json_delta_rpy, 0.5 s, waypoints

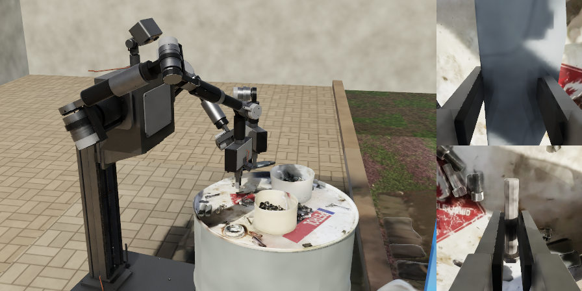R 458 -109 104, 0 -1 -100, -9 -100 1, 7. L 452 93 104, 0 0 -100, 68 -73 0, 28. Camera 945 -1680 856, -32 88 -34, 94 34 0

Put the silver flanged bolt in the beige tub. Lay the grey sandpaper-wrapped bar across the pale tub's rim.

{"right": {"position": {"x": 130.8, "y": -39.4, "z": 36.7}, "rotation": {"roll": 0.2, "pitch": -0.4, "yaw": 17.9}, "grip": 0.00}, "left": {"position": {"x": 128.6, "y": -2.5, "z": 35.3}, "rotation": {"roll": 0.0, "pitch": -0.2, "yaw": -0.3}, "grip": 0.00}}
